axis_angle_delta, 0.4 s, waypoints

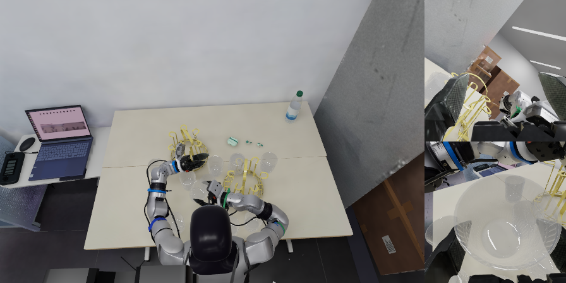R 254 49 176, 42 86 -30, 89 -45 -5, 75. L 352 19 277, 3 -94 34, -74 21 64, 81. Camera -129 -6 1128, 55 -1 -83, -6 -100 -3

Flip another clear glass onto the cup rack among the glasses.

right position: 0.0 -12.6 10.3; rotation: 0.77 -0.56 -0.30 27.7; gripper: 5.8
left position: -1.9 -4.2 0.6; rotation: -0.74 0.46 -0.48 19.0; gripper: 8.2
